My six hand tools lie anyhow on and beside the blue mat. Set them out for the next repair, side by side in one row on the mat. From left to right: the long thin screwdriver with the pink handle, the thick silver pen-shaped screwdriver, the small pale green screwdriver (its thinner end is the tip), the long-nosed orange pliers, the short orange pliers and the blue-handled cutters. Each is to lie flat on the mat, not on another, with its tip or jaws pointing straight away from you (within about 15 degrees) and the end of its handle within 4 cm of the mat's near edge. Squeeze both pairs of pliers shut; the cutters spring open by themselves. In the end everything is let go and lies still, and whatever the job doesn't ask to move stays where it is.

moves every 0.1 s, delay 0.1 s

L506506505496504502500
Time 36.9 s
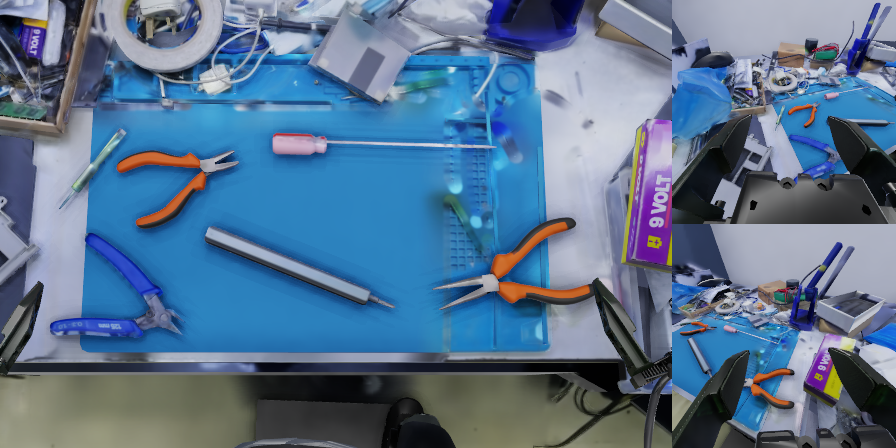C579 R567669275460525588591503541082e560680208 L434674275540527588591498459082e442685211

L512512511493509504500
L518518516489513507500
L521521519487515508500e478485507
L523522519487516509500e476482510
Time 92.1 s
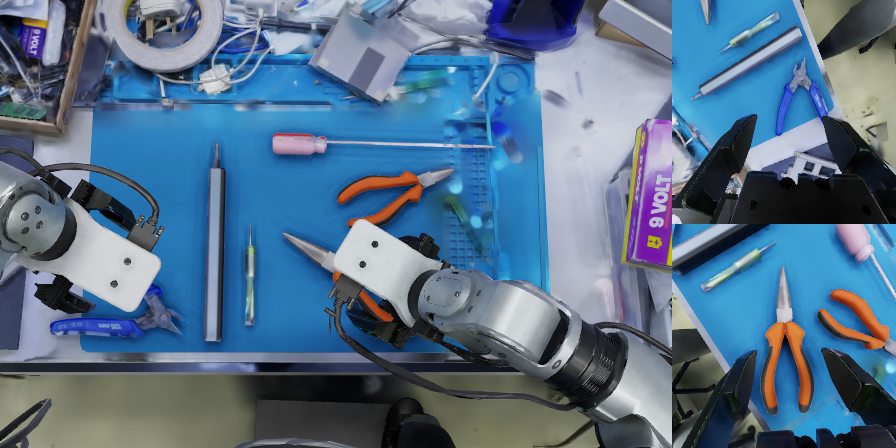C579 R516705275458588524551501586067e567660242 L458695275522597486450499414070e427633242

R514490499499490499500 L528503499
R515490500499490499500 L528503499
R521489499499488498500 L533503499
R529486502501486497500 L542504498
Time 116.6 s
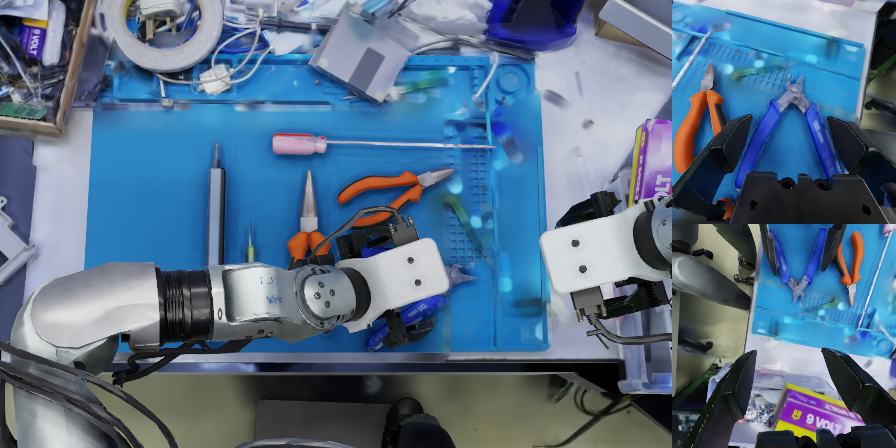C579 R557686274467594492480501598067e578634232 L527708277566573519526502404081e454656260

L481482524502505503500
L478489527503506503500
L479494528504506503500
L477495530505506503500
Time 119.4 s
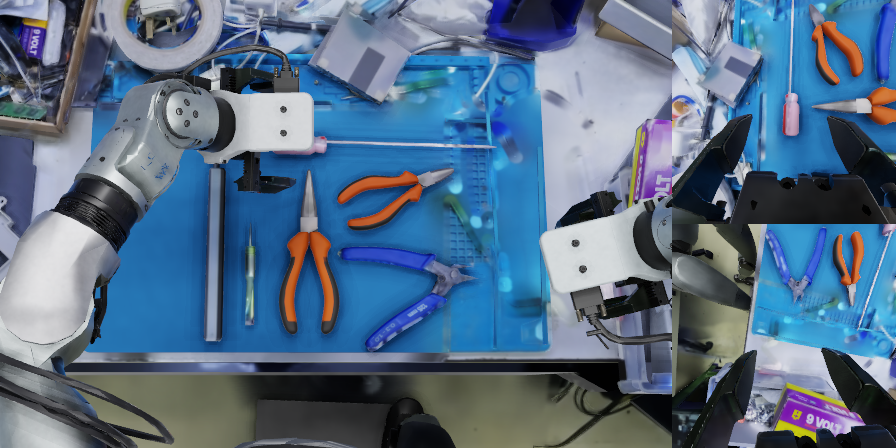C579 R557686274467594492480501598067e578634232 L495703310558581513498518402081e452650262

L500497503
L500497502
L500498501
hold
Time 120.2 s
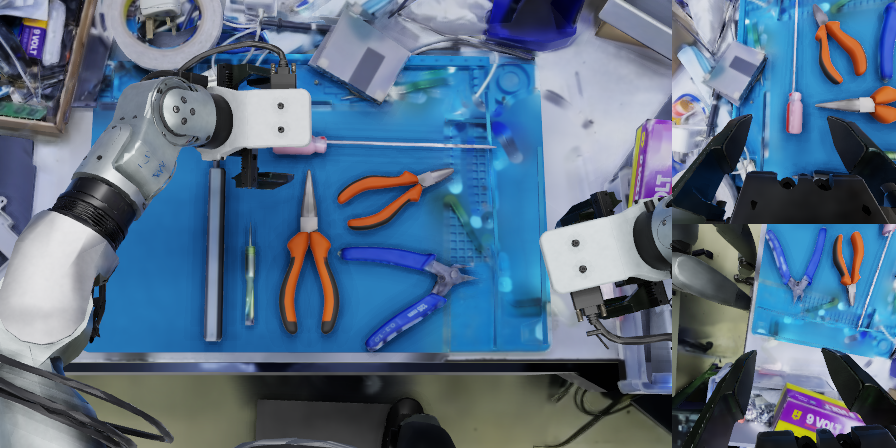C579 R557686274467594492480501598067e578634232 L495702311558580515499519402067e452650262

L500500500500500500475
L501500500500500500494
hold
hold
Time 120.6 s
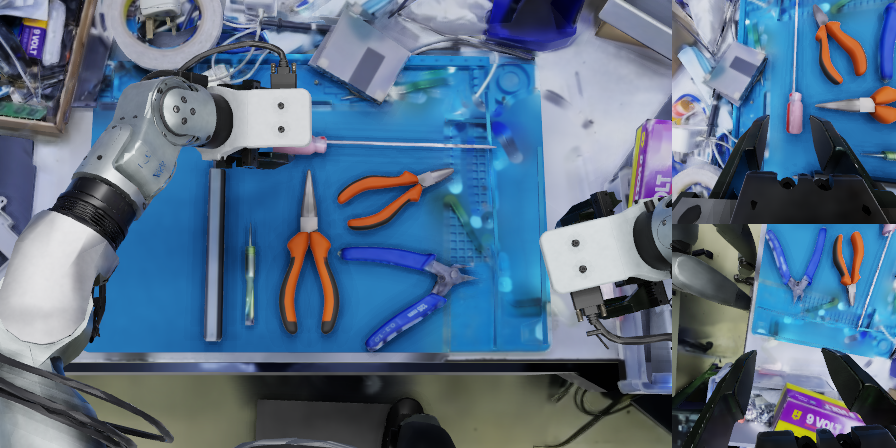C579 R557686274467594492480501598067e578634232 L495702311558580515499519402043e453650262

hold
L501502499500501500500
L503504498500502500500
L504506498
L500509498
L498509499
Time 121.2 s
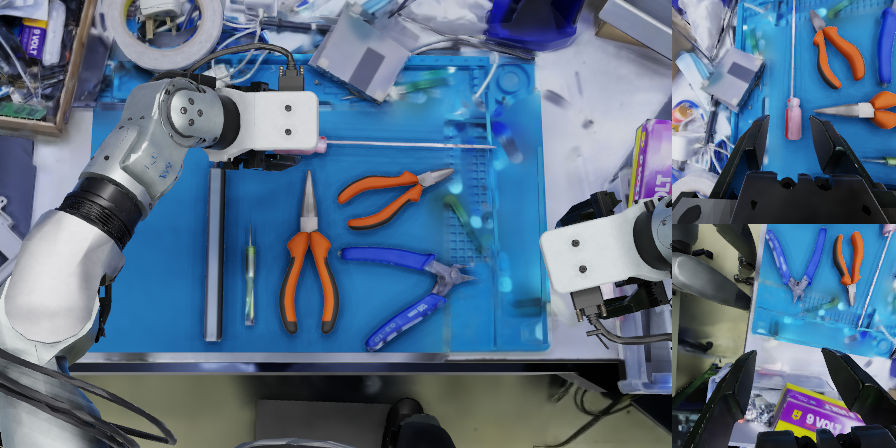C579 R557686274467594492480501598067e578634232 L497703310559580513497519402043e454651262

L497510500
L498510500
L497510500
L497509499
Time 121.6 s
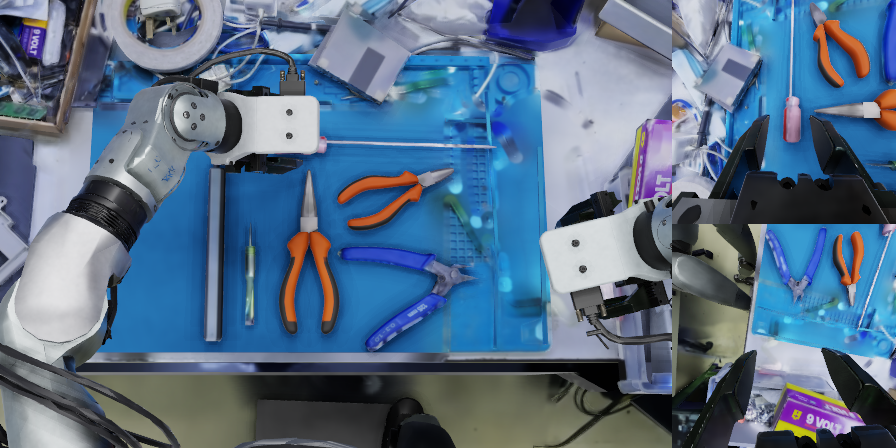C579 R557686274467594492480501598067e578634232 L497706311559580514497519402043e455652262

L497510499
L498510499
L498510500
L497509500
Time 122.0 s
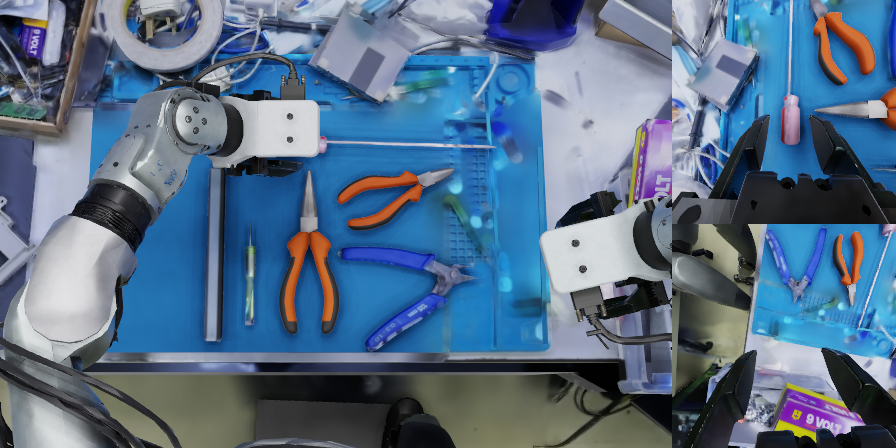C579 R557686274467594492480501598067e578634232 L497708311559580514497519402043e456654262

L497507499
L497505499
L497504499
L497504499
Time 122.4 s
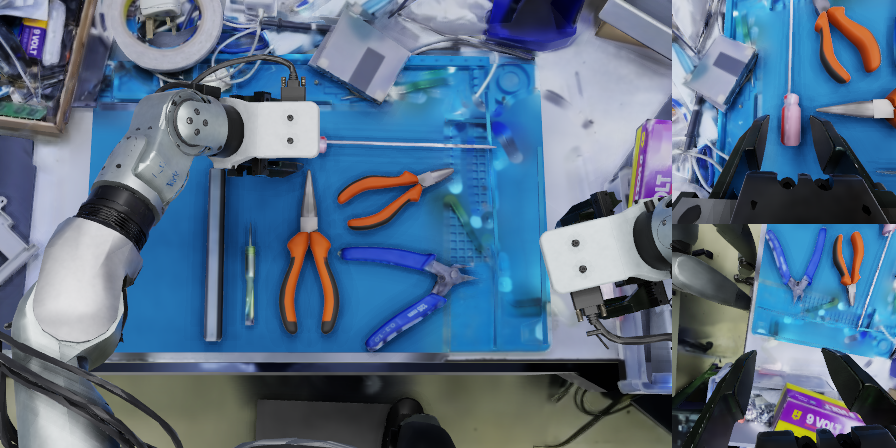C579 R557686274467594492480501598067e578634232 L497709311559580514497519402043e457655262

L497504498
L498503498
L498502499
L498501500
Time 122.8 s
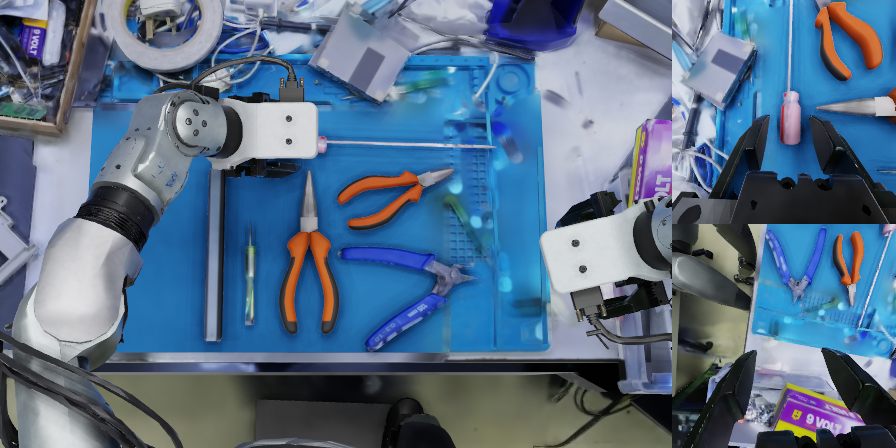C579 R557686274467594492480501598067e578634232 L496710311558580514497519402043e457655262

hold
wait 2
L500501500500501500460
L500500500500501500460
L499500500500500500472
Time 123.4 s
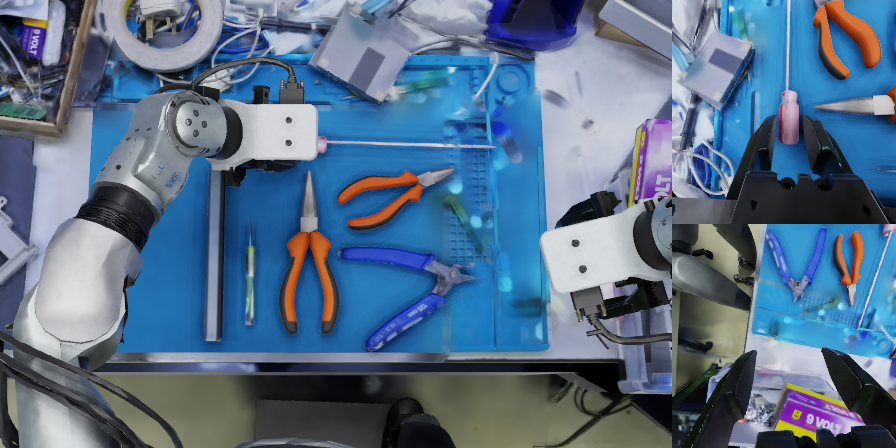C579 R557686274467594492480501598067e578634232 L496710311558580513496519402020e457655262

L500500499500500500481
L500500500500500500481
L501500500500500500481
L501488500
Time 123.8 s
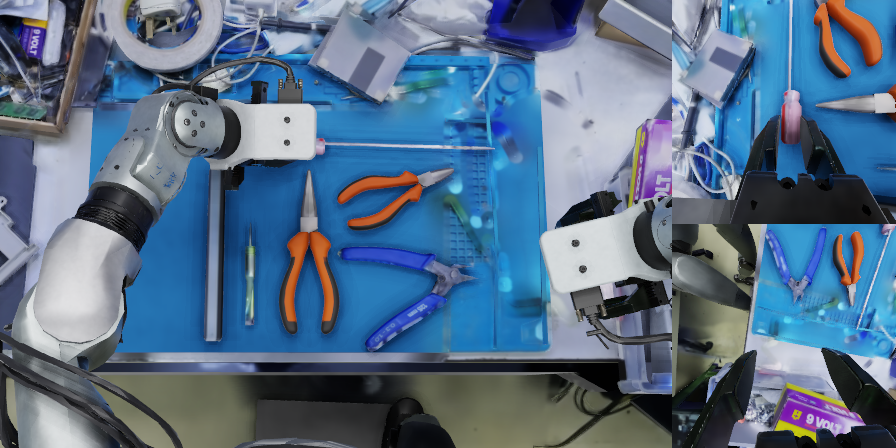C579 R557686274467594492480501598067e578634232 L496710310558580513496519402020e456654262

L501476500
L502479499
L504490498
L503497499
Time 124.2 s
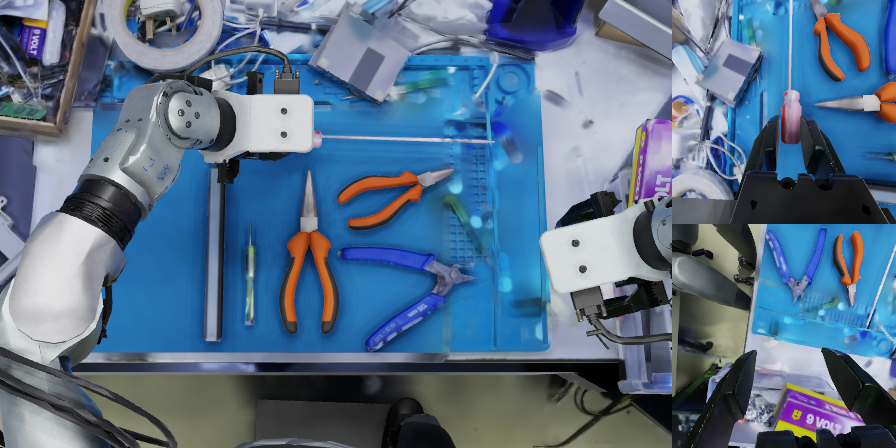C579 R557686274467594492480501598067e578634232 L495705310557581513496519402020e454651262

L502497502
L502497502
L502497501
L501497501
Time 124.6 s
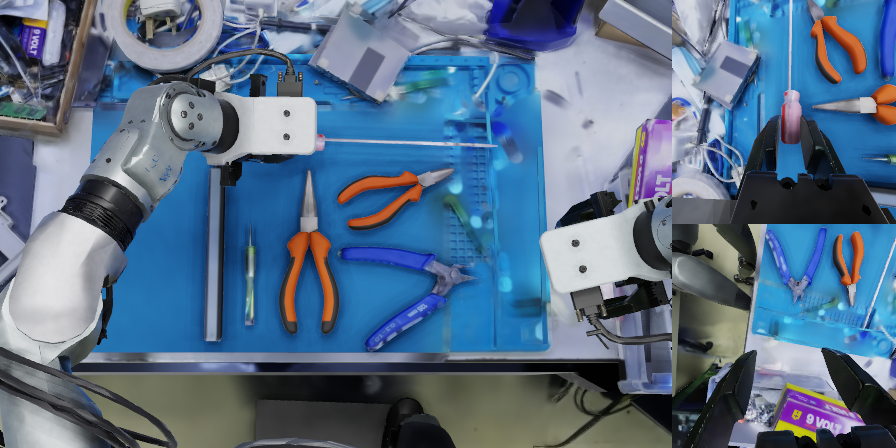C579 R557686274467594492480501598067e578634232 L496705310557581513496518402020e454651262

L501497501
L500498501
hold
hold
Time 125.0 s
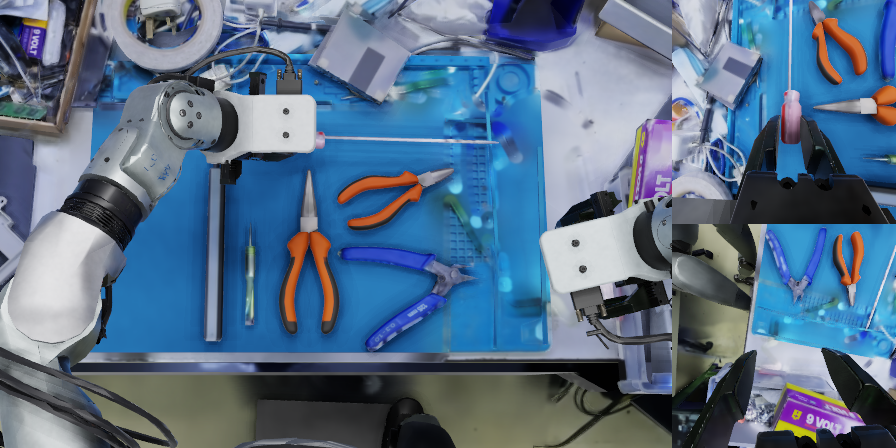C579 R557686274467594492480501598067e578634232 L496704310558580513497519402020e453651262

hold
hold
L494498494499493500490
L489496487498485500490
L488496478497481500490
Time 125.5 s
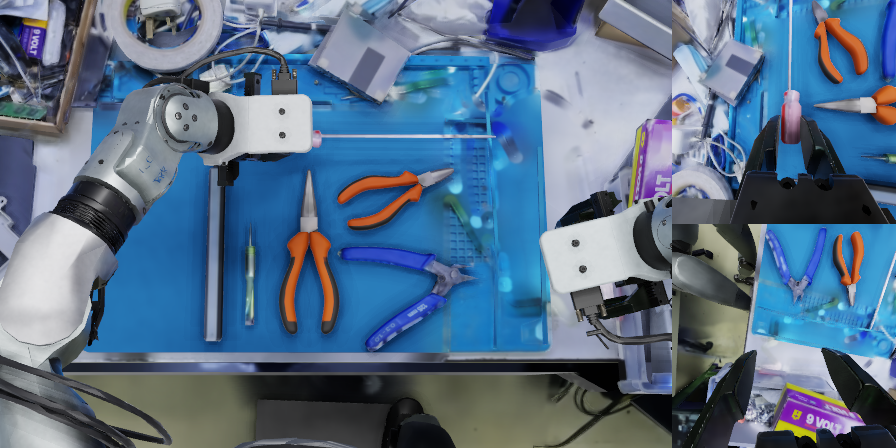C579 R557686274467594492480501598067e578634232 L492703310556581520506519402020e449649260

L494497473496481499490
L492497473496480499490
L490497474496479499490
L489499474496479499490
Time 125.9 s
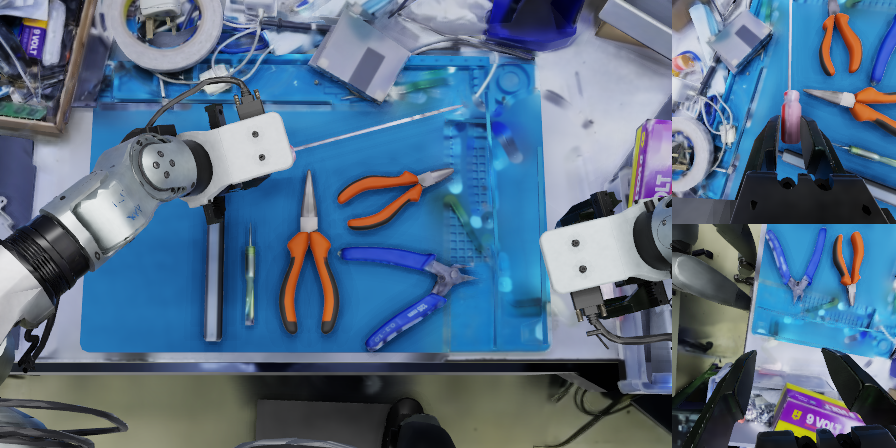C579 R557686274467594492480501598067e578634232 L487701302550581531532516407020e438645255

L489499474496479498490
L488500475496479498490
L488500475496479498490
L488500476497479498490e485507483
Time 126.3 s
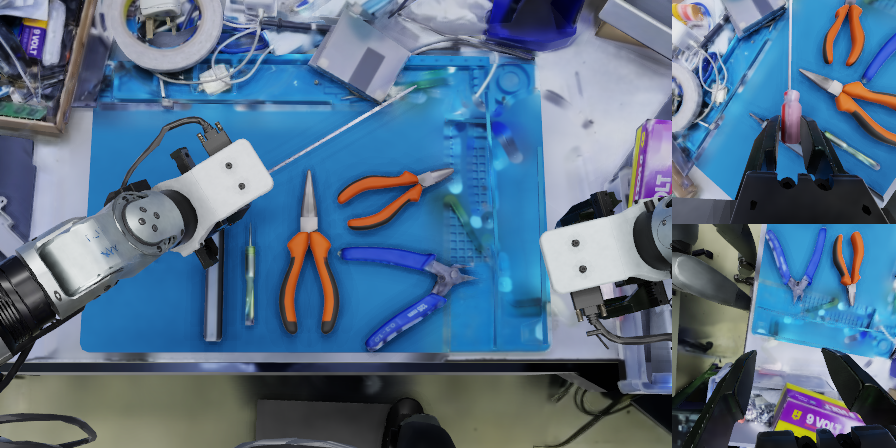C579 R557686274467594492480501598067e578634232 L481701294540582541557513419020e431644249

L487500476497479497490e486508482
L488498478498479497490
L488495480500479497490
L488498478499478496490
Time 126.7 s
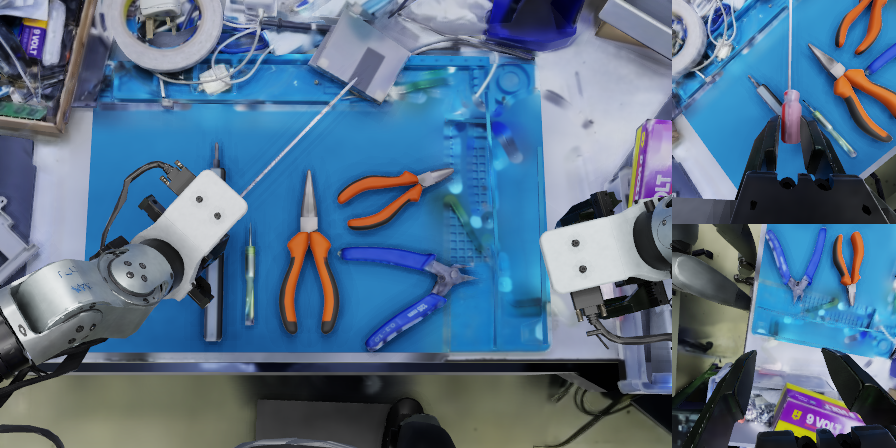C579 R557686274467594492480501598067e578634232 L475701287530582549577510436019e427645242

L487499477499478496490
L488499478499478496490
L487499478499478496490
L486500478499478496490
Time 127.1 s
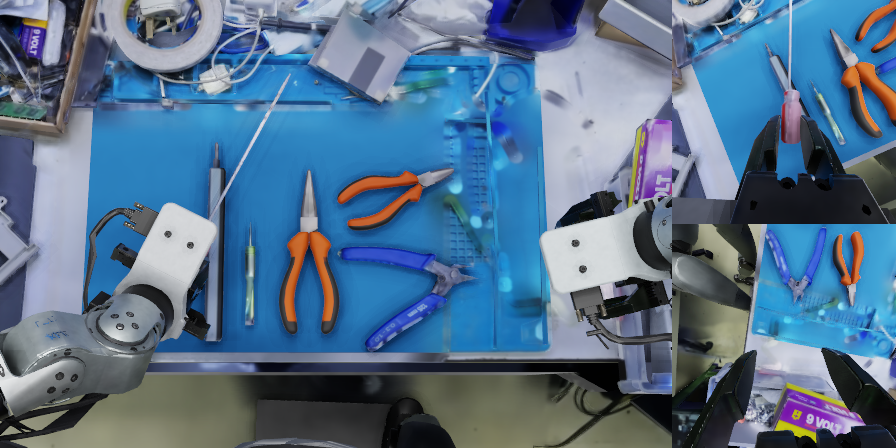C579 R557686274467594492480501598067e578634232 L470701279518582555591507460019e423644236

L486500477499478496490
L486502476499478496490
L486503477499478496490
L491502484500485498490
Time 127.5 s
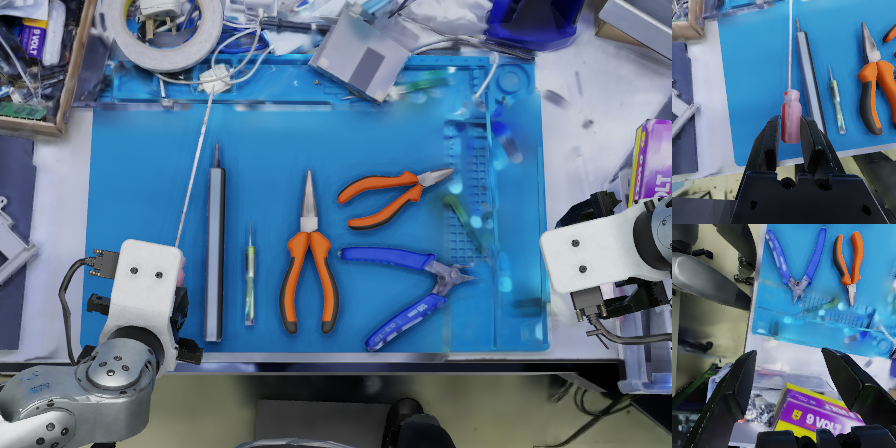C579 R557686274467594492480501598067e578634232 L464701271505582557599503487019e422644231

L495507490500491498490
L496512492500494499490
L496516491499495499490
L496513494500496500490
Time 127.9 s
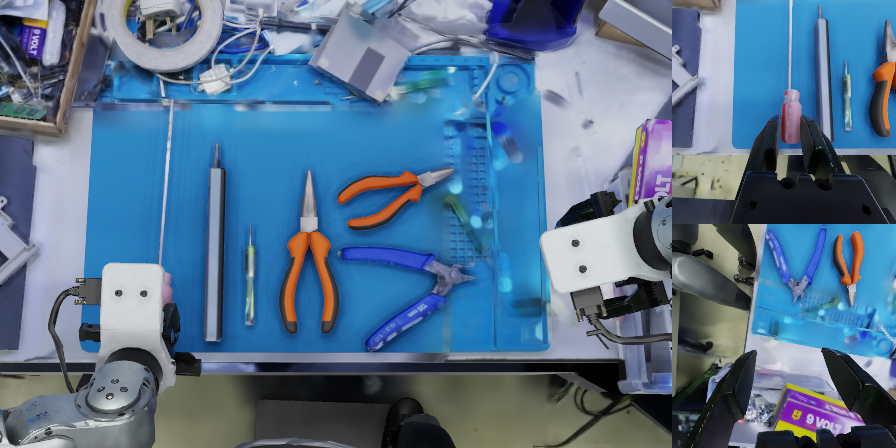C579 R557686274467594492480501598067e578634232 L462704269501582557600501497019e421646230

L497510495
L499509495
L500509495
L500510495
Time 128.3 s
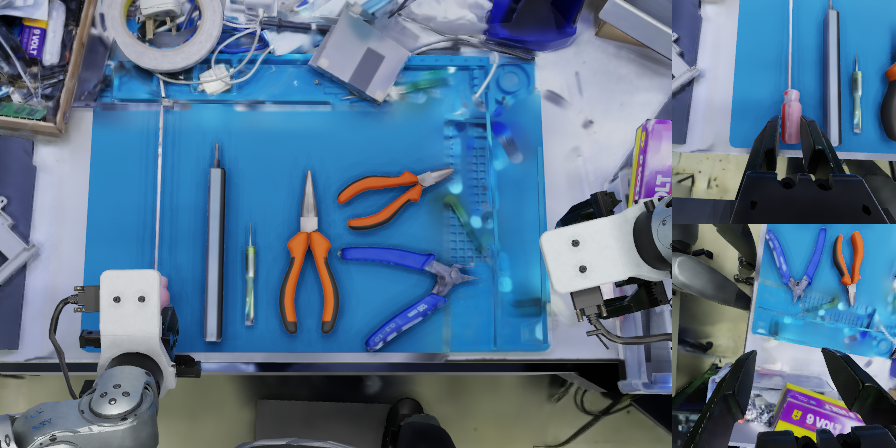C579 R557686274467594492480501598067e578634232 L462706268500581558600501499019e421648230

L499510496
L500510496
L501508496e500509496
L501505495e499507495
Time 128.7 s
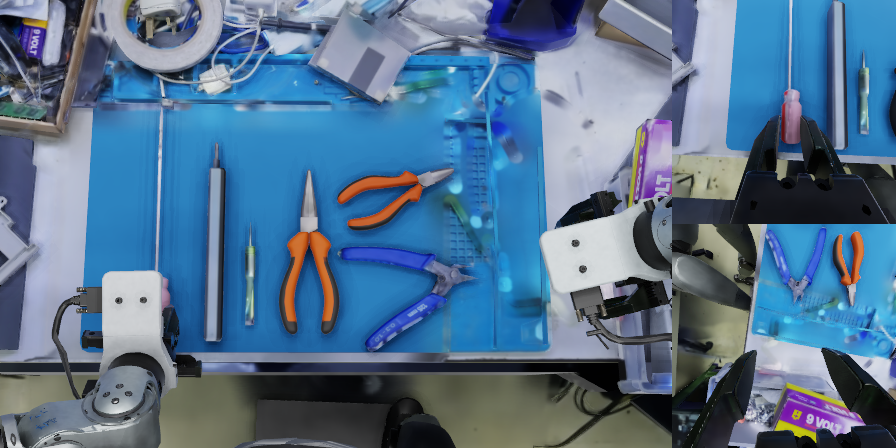C579 R557686274467594492480501598067e578634232 L461709268499582557600501500019e421650230

L501502497
hold
L501502497
L501502496
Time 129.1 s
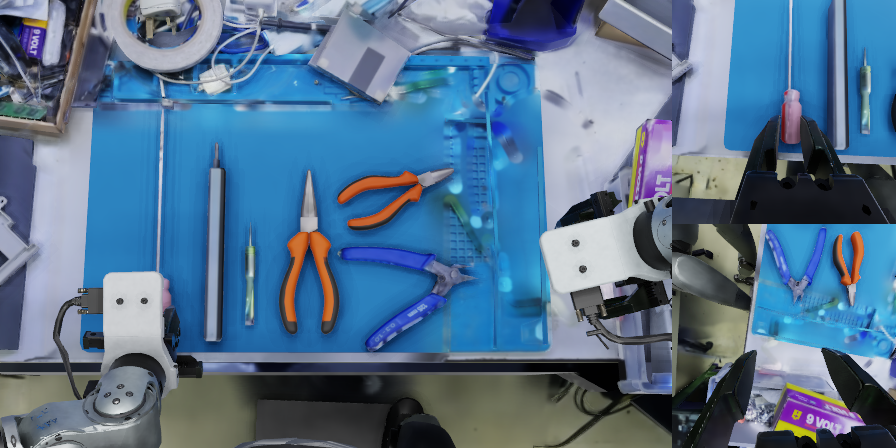C579 R557686274467594492480501598067e578634232 L461709268499582558600501500019e421651229

L501502496
L501501497
L501500498
hold
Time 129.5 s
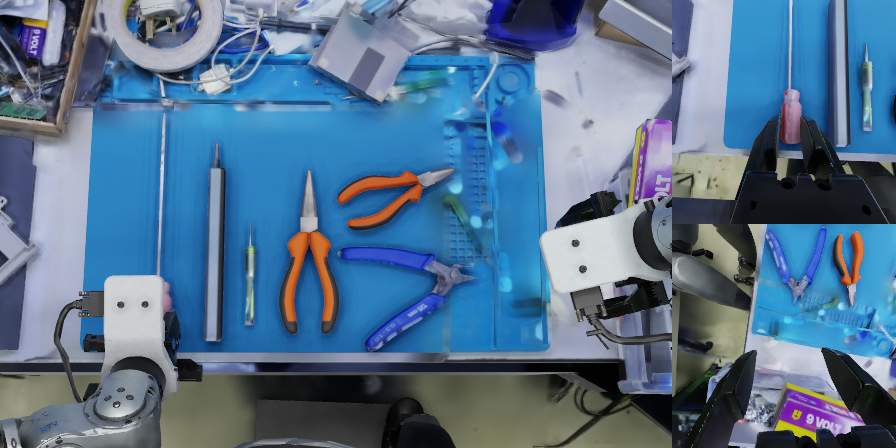C579 R557686274467594492480501598067e578634232 L461709268499582558600501499019e421651229

hold
hold
hold
R492504501500499498514 L499501500500499500521
R485509501500499495514 L499500500500499500521
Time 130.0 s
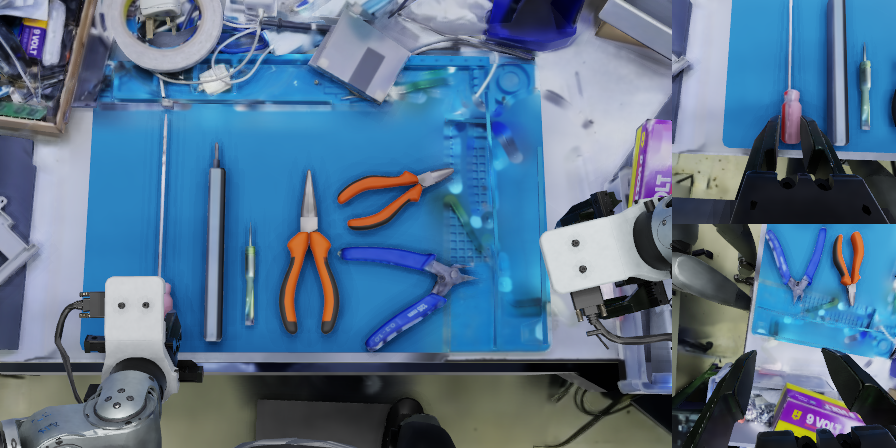C579 R557686274467594492480501598073e578635233 L462709267500582557600501499022e421651229

R476515501501499492508 L499491500500499500517
R471520500502499490500 L500482500
R468522499502499488500 L498478501499505500500
R468522500502499487500 L495481501499510499500
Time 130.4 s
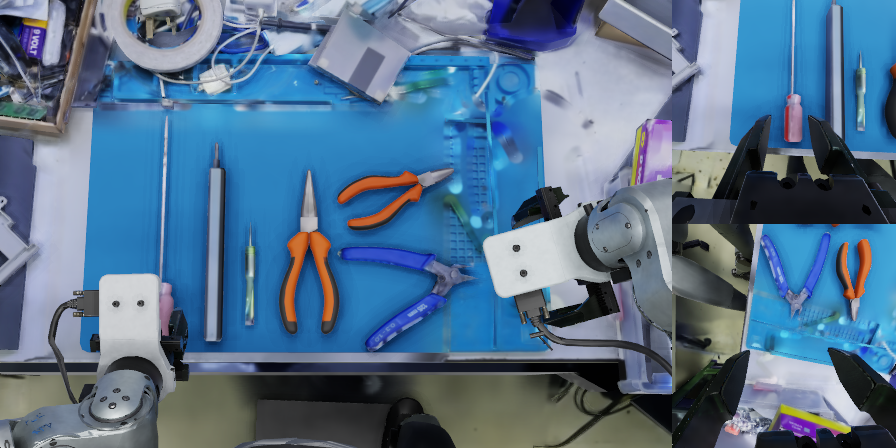C579 R546692274476597493477501597081e576637237 L461704268500581558600502498039e421646228

R471520500503500488500 L494484501498512499500
R472520501503500488500 L494489502498515499500
R472521501503500487500 L493492503497517499500
R477517502503500489500 L491496504498515500500
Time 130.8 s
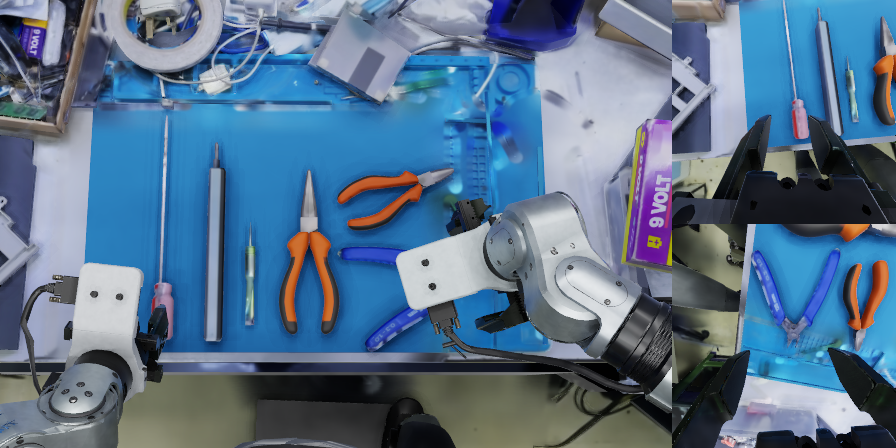C579 R533699274489599495475502597081e570642246 L457699269509582556598502481039e421634223

R484517502503501490500 L490496505498516499500
R486518503503501491500 L487494506498519500500
R491513503503500494500 L482492508499522501500
R500506504503501496500 L482492508499523501500
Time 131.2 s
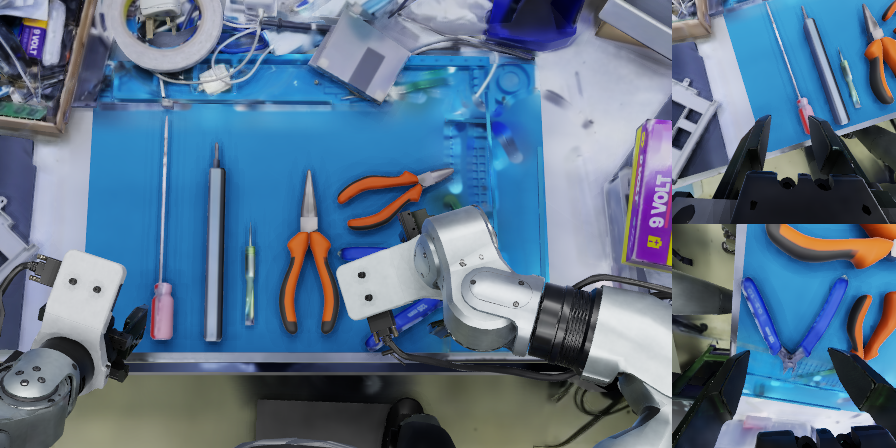C579 R526705273498600496474503597081e562646252 L454697270523584550591499459039e422628220

R503501503502501498500 L480492508499523502500
R501500502 L480491509499522502500
R500500502 L480491508500520503500
R499499502 L481491508500517502500
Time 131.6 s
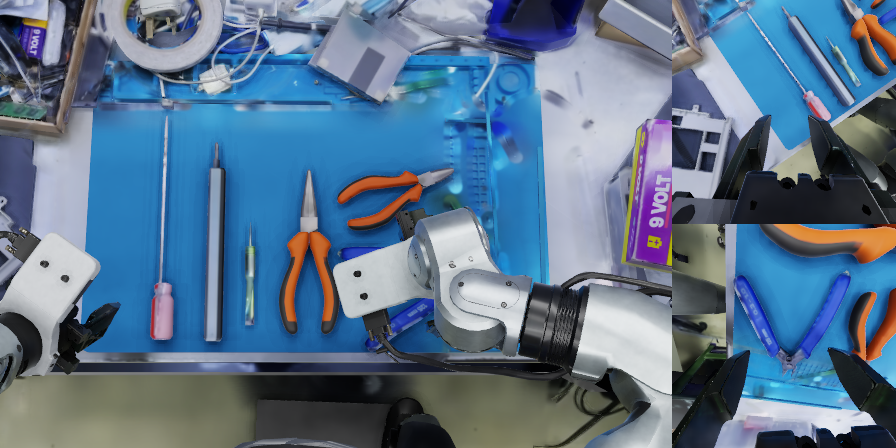C579 R527706274499600497476503597081e561647253 L449695271535585540577498436039e423626218

R499499502 L485492508501515502500
L489494508501509501500
L492495507502507501500
L492495506501506501500
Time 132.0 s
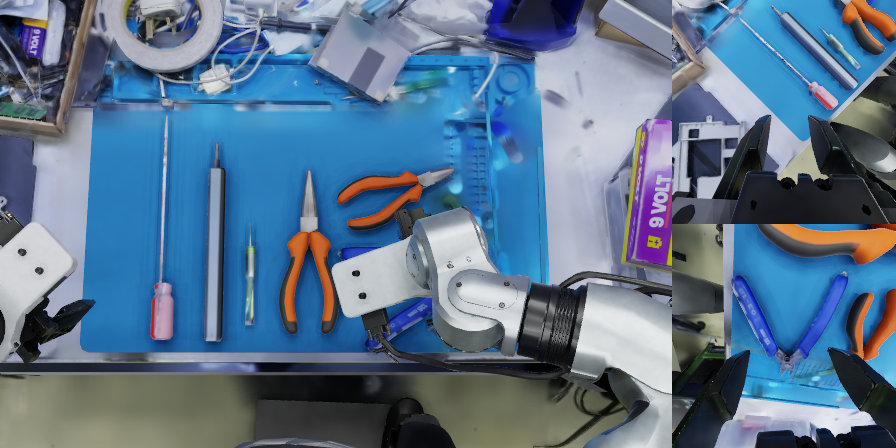C579 R527706274500600498475502597081e561647253 L445693272540585534567498425039e423626219

L491495506502507501500
L491495507501507501500
L491494507501507501500
L492495506501506501500
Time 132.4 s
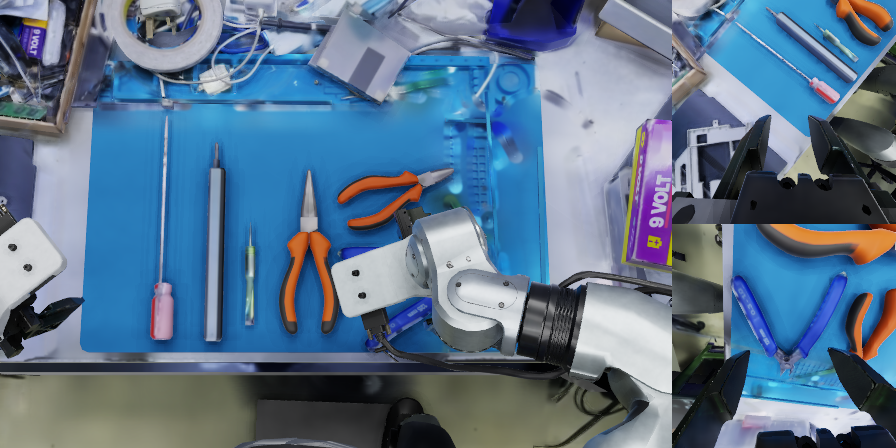C579 R527705274500600498475502597081e561647253 L443693273543586529559498419039e423627219

L494495506502503501500
L497496505
L498497505
L498497505
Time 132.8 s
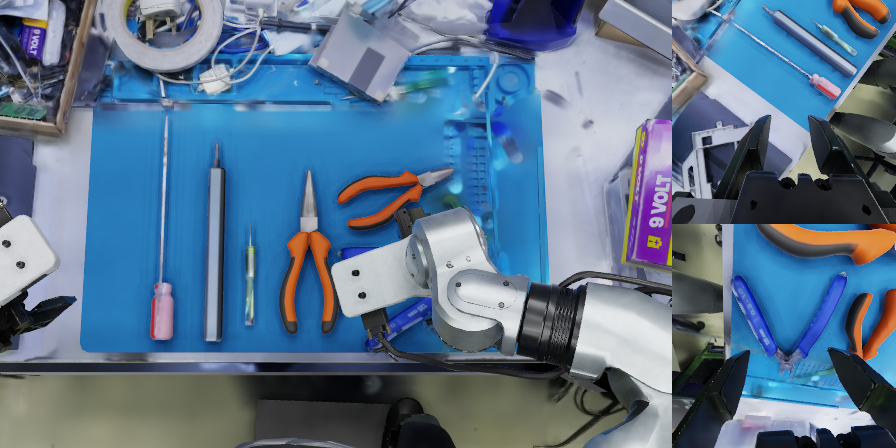C579 R527705274500600498475502597081e561647253 L442692273543586528556499417039e422627220

L498497505
L498497504
L499498502
hold
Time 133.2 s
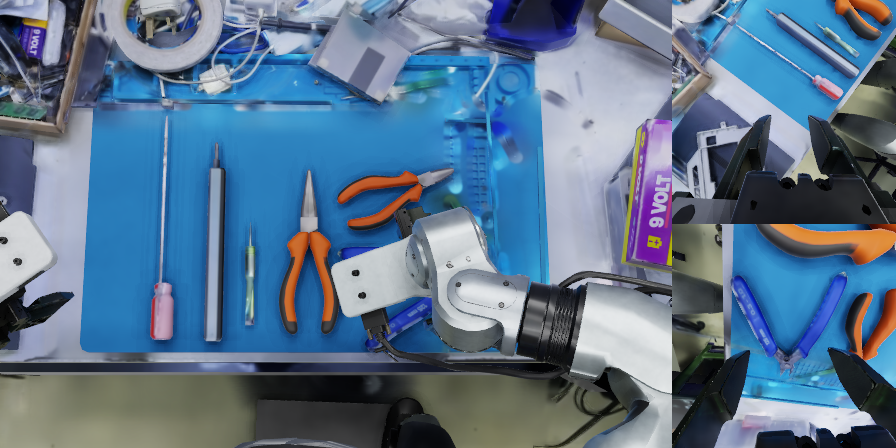C579 R527705274500600498475502597081e561647253 L442692274543586529557500418039e422628220

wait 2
R501503500
R501506500
R501508499
R501509498
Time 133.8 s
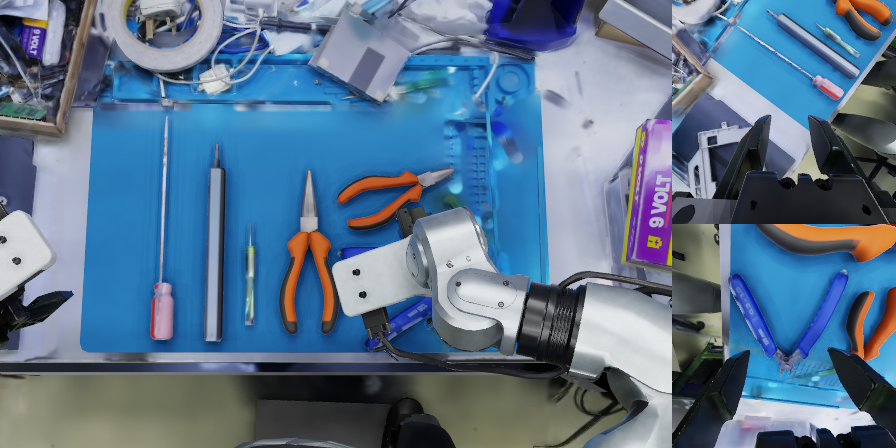C579 R527707274500600499476501597081e561647253 L442691274543585529557500418039e422628220

R501510498
R501510499
R501510499
R501509499500499500500
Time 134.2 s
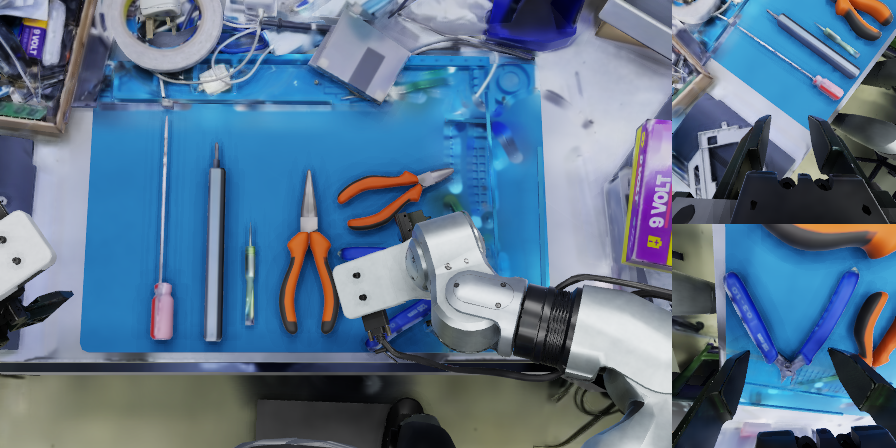C579 R527710274500600499476501597081e561649253 L442691274543585529557500418039e422627220

R501509498
R501506498
R500504498
R500502499
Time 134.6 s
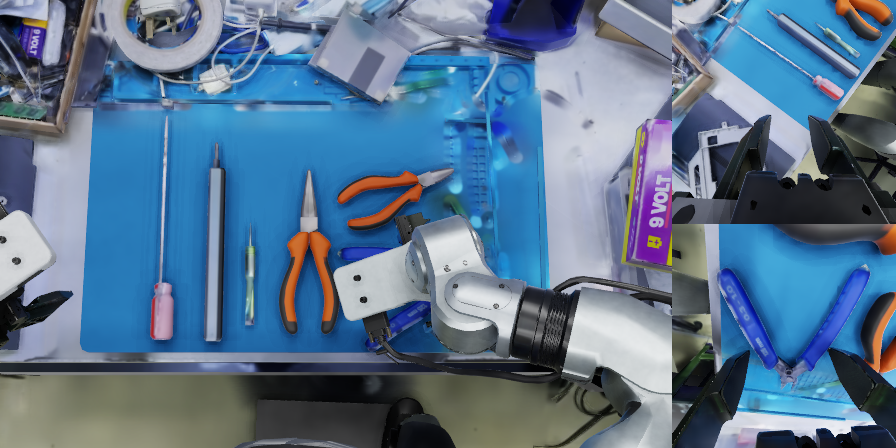C579 R527711274500600499475501597081e561650253 L442691274543586529557500418039e422627220

R500502498
R500502498
R500502498
R500502498
R500502498
R500500500
hold
R500499499
R500498499
hold
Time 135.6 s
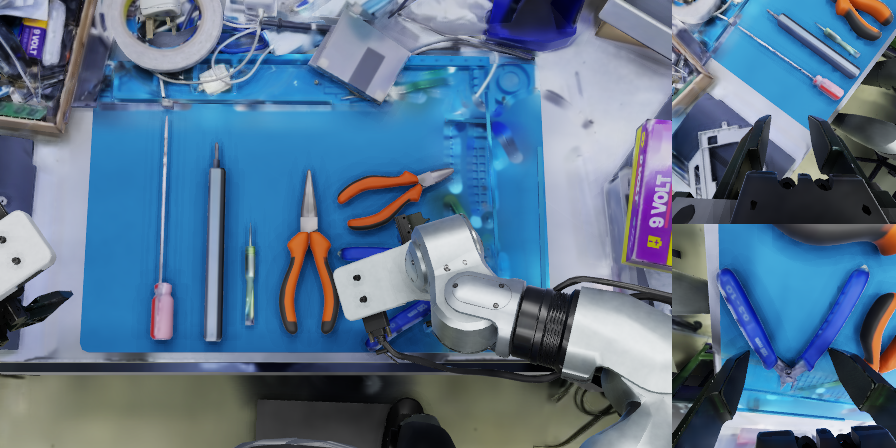C579 R527711274500600499475501597081e561650253 L442691274543586529557500418039e422627220

R500499499500500500460
R500499500500500500460
R500499500500500500460
R500499500500500500460
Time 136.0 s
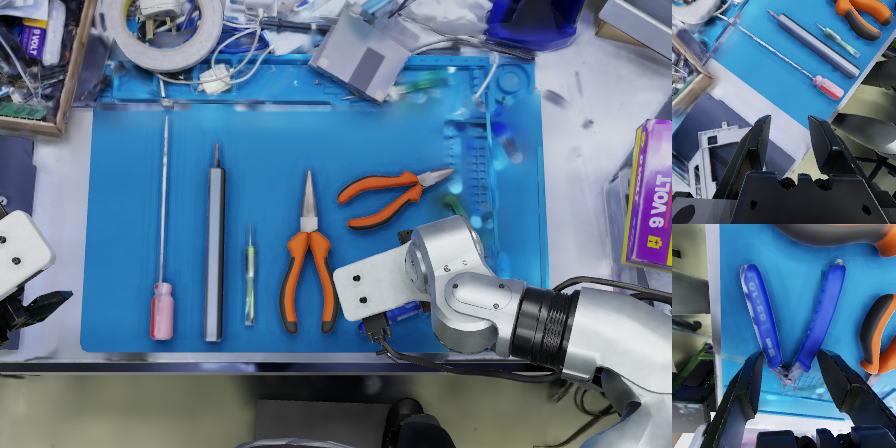C579 R527711274500600499474501597052e561650253 L442691274543585529557500418039e422627220

R500499500500500500460
R500499500500500500460
R500487500
R500475500
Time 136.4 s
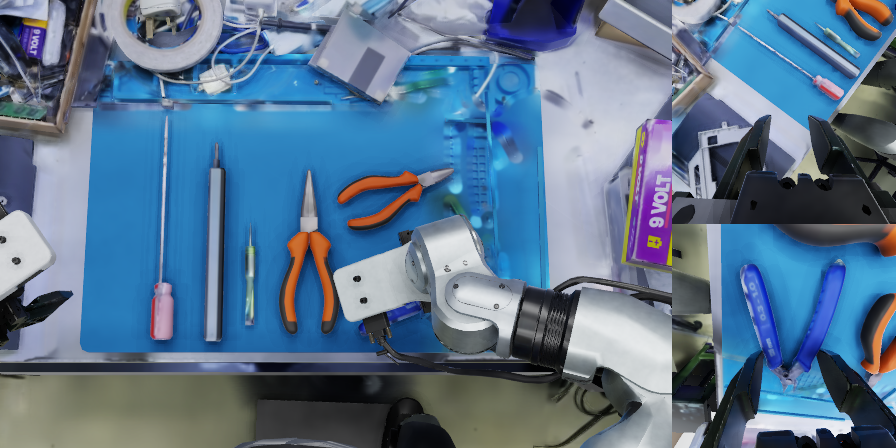C579 R528710274500600499474502597052e561649253 L442691274543585529557500418039e422627220

R498479500
R498491499
R498498500
R498499501
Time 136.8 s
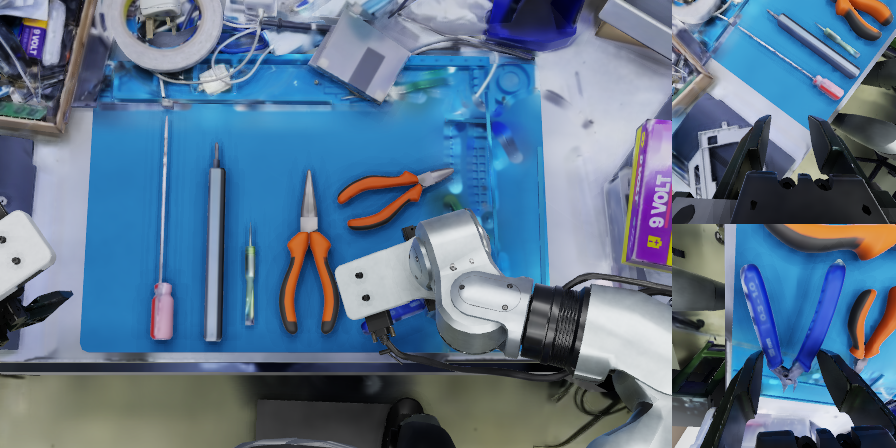C579 R528705274501600499474502597052e562646253 L442691274543585529557500418039e422627220

hold
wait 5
R503500502501492500490
R507501503501484500490
R509502504501477500490
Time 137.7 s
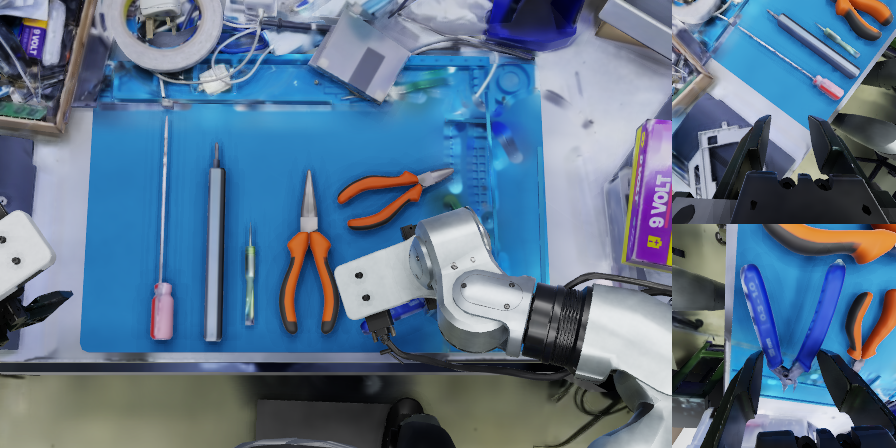C579 R528705275500600499468501595052e563645252 L442691274543585529557500418039e422627220

R509503503500475500490
R509503503500475499490
R510503503500475499490
R510503503500475499490
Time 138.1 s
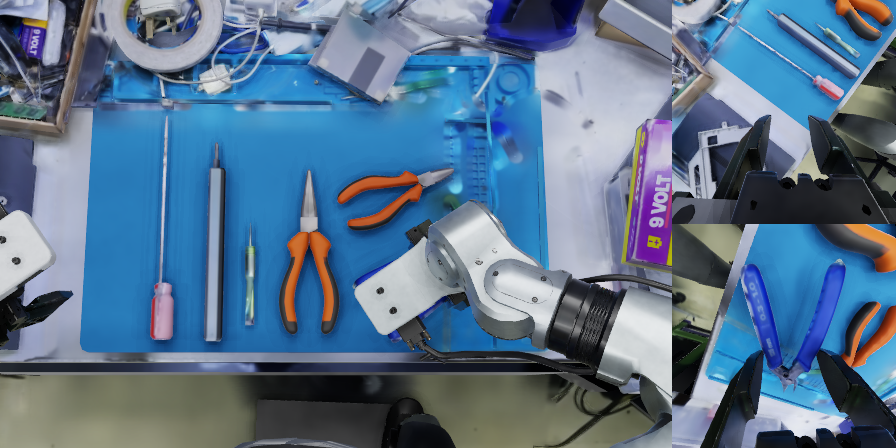C579 R531705276499600500442500581052e565643250 L442691274543585529557500418039e422627220

R510503503499475499490
R510503503500476500490
R511504503500476500490
R511504502500476499490
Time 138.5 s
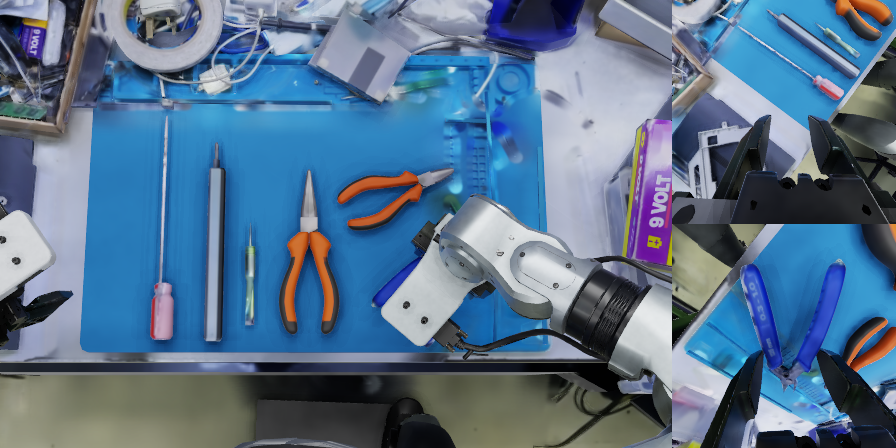C579 R534706278499600500421500561052e567642250 L442691274543585529557500418039e422627220

R511503502499476499490
R512503503499476499490
R512503503499476499490
R512503502499476499490
